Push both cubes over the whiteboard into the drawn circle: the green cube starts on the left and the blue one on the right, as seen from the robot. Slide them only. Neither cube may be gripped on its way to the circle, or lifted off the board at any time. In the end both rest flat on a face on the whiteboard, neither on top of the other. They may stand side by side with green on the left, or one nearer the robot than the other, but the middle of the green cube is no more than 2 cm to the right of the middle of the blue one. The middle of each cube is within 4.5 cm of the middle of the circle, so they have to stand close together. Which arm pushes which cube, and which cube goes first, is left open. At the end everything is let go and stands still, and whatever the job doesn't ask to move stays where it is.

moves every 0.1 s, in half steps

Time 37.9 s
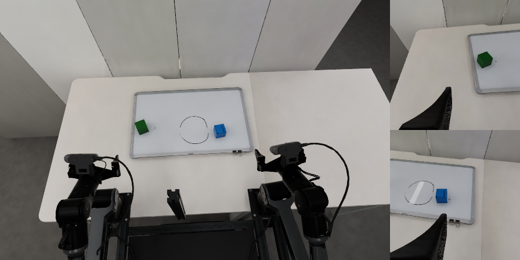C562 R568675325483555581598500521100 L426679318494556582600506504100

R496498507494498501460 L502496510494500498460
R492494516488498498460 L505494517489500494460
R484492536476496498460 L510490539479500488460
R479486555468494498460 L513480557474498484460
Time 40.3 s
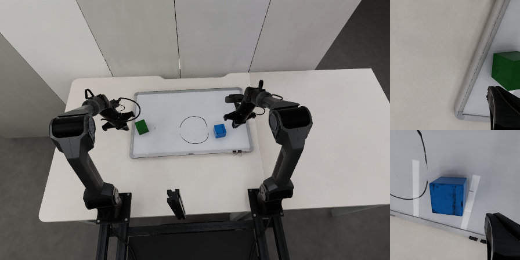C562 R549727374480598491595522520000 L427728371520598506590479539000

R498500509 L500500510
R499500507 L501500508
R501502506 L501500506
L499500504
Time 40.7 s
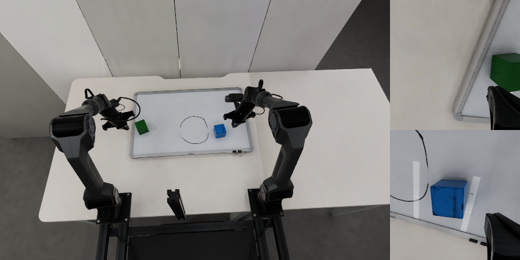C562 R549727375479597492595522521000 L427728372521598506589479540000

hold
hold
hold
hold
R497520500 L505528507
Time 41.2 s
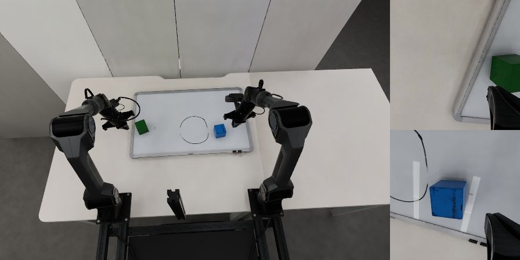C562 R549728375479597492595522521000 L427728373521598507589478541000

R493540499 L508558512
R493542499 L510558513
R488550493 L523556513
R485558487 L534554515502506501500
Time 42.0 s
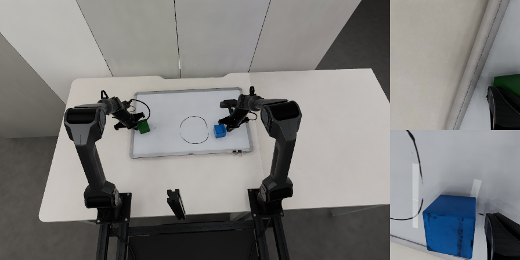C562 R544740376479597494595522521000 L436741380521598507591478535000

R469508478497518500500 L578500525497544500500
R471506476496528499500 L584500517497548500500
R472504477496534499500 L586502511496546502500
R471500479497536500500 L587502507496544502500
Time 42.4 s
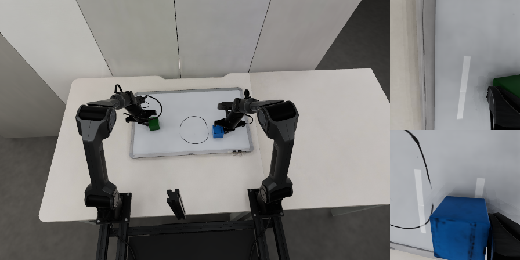C562 R539742373479598495597522507000 L449741385522597503596478514000

R467498481499536502500 L588502500496540502500
R464496484500536500500 L586500495496538502500
R460496486500536500500 L587500491496536502500
R459496487498534499500 L587500488496534502500
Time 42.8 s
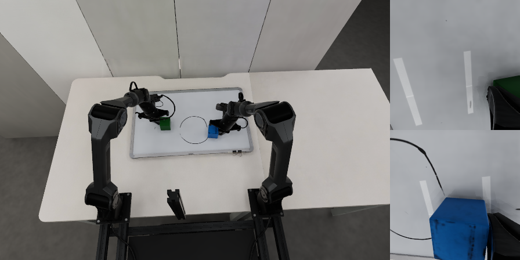C562 R533742372478598500597522488000 L463742386522597498597478496000

R452496492498534499500 L587500486497530503500
R450496495498530499500 L584500483497526503500
R464496499501520498500 L557500484497518503500
R465498505503514503500 L550500484497514500500
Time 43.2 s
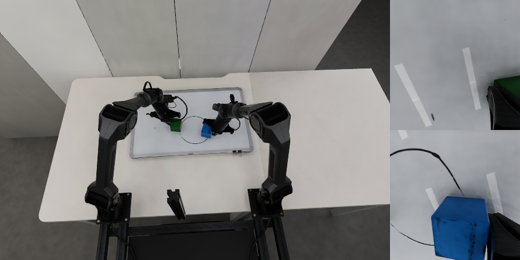C562 R526741372478598503594522472000 L475742385522597496596478484000

R469500506503508505500 L545500483497512500500
R467500506502506507500 L544500484497510500500
R471500504502506507500 L540500483496508499500
R475500503502504507500 L534500484495506496500
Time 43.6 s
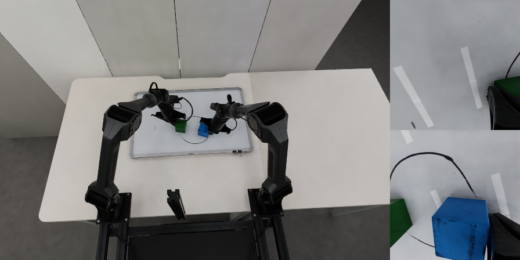C562 R522742373476597505592525469000 L481742385522597495595477480000

R477500502502500507500 L528500484495506493500
R480500502502498507500 L528498484494506492500
R480500502502496504500 L527498486495506493500
R480500502502496504500 L525498485495506493500
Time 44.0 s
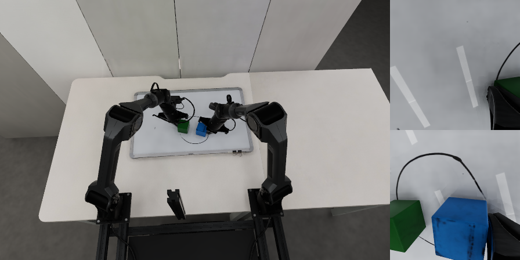C562 R520742374473596506591528469000 L485742384526596493594473481000

R482500500502496504500 L525498485496506492500
R482498500503496505500 L525498485496506492500
R486498499 L521498486497506495500
R488500498 L514498489497506497500
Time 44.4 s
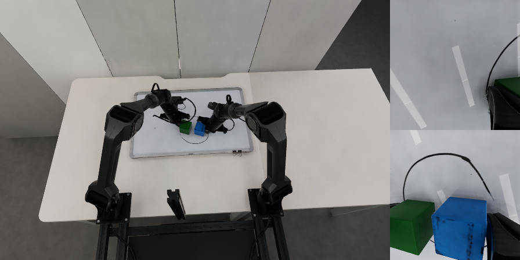C562 R518742375470595507590531470000 L487742383530595492593469481000

R493500496 L509498489498506499500
R494500495 L506498489498506499500
R494500495 L506498489498506499500
R495500496 L506498489
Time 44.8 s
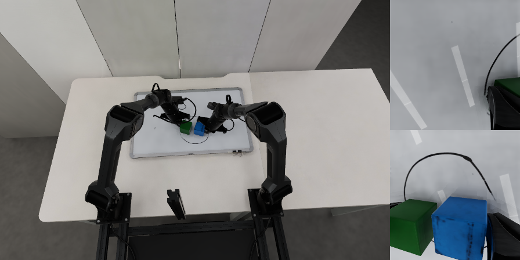C562 R518742374470595507591531471000 L488742383530595492593469480000

R495500496 L505498491
L505498491
L502498494
hold
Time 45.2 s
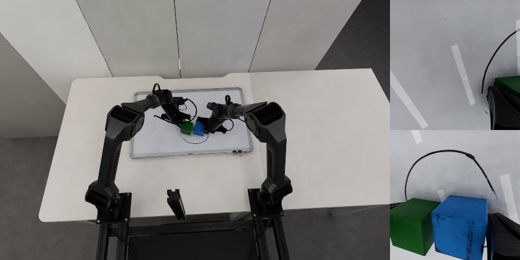C562 R517742374470595507591531471000 L489742382530595491592469478000

hold
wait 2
R523484493503500503500 L478482505504500498500
R544466487506500505500 L456466510507500495500
R555442483509500508500 L443442516511500493500
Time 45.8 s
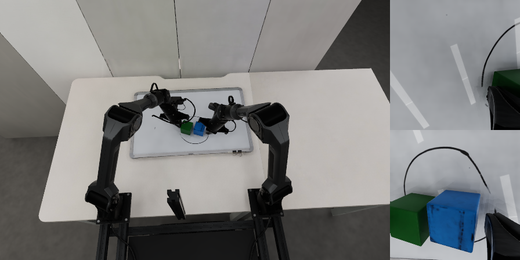C562 R520739372468595508591533473000 L486739382531595491592467477000

R558424486512502510500 L437426523515498491500
R551412488512502510540 L445414520515498491540
R547410487511502509540 L452410515513498493540
R542408483508500506540 L456410510509498495540
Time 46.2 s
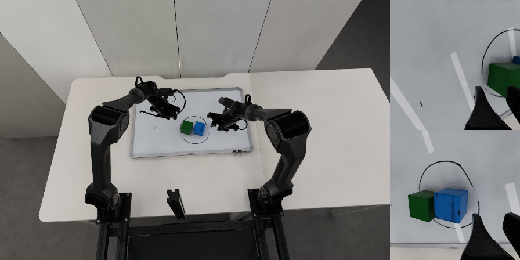C562 R528724373463591518588540474037 L478725385536593499590465474037

R539410478502500504540 L460410508507498495540
R528440482499498502540 L471440504503500497540
R520472485496500499540 L483468505501500498539
R510492490496500499523 L491488508502500501522
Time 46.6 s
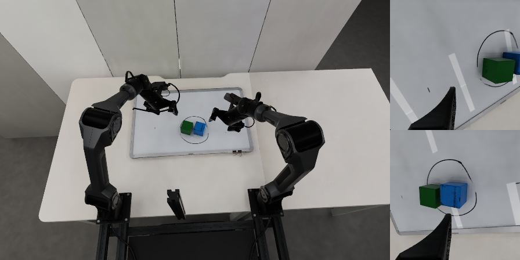C562 R531716370461591518587542475094 L474717385538593500590463475094

R508496496498500499509 L495494509503498500508
R508496496 L494492511
R508496496 L494494511
R505496497 L495494509
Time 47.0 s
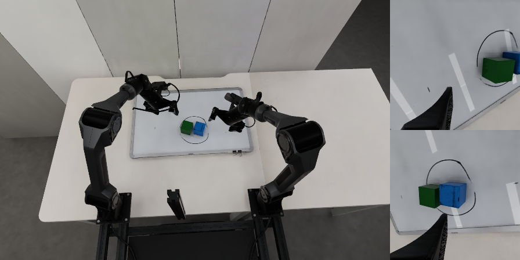C562 R532715370462591518587542475099 L474716385538593500589463475098

R503498497 L496494507
L498496506
L499498504
hold
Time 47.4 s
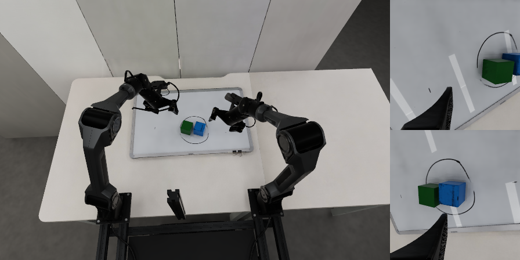C562 R532715370462591517588541475099 L474716386538592501590463475098

hold
hold
hold
hold
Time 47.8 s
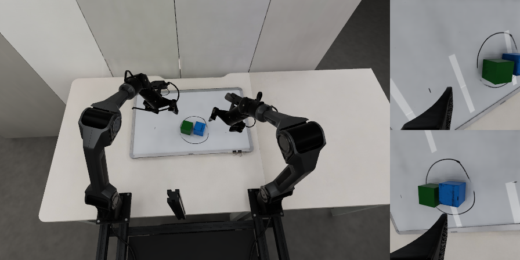C562 R532715370462591517588541475099 L474716386538592501590463475098

hold
hold
hold
hold
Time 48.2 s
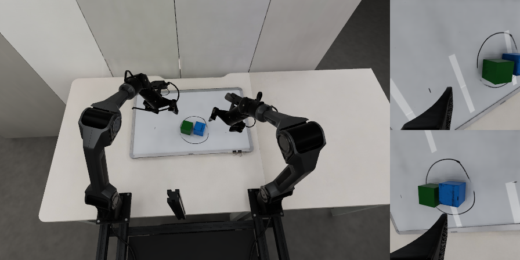C562 R532715370462591517588541475099 L474716386538592501590463475098

hold
hold
hold
hold
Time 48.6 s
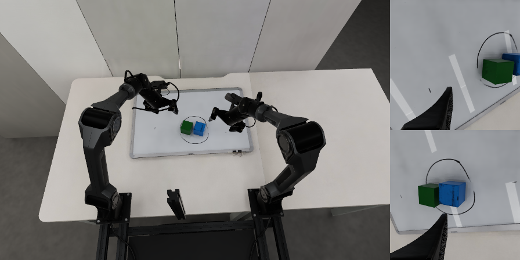C562 R532715370462591517588541475099 L474716386538592501590463475098

done
